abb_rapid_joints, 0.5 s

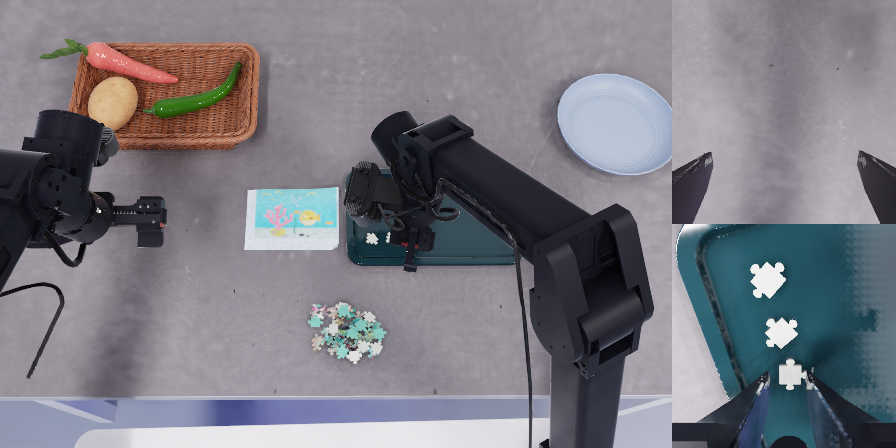R joints 26 118 89 -60 1 -51, 351 -138 23, -1 -2 -100, 97 -23 -1, 22. L joints -7 86 73 -62 -2 -7, 312 264 139, 24 0 -97, -1 -100 0, 87. Camera -4 -3 848, 41 -2 -91, -3 -100 1
T_ROB_R: MoveAbsJ [25.7,118.4,88.7,-60.1,1.1,-50.9], vmax, fine, tool0;
T_ROB_R: g_MoveTo 21.8;
T_ROB_L: MoveAbsJ [-6.9,86.2,72.9,-62.3,-2.4,-7.4], vmax, fine, tool0;
T_ROB_L: g_MoveTo 86.8;

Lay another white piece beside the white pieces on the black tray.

T_ROB_R: MoveAbsJ [38.7,105.5,72.3,-52.2,7.6,-44.8], vmax, fine, tool0;
T_ROB_R: g_MoveTo 21.5;
T_ROB_L: g_MoveTo 87.8;
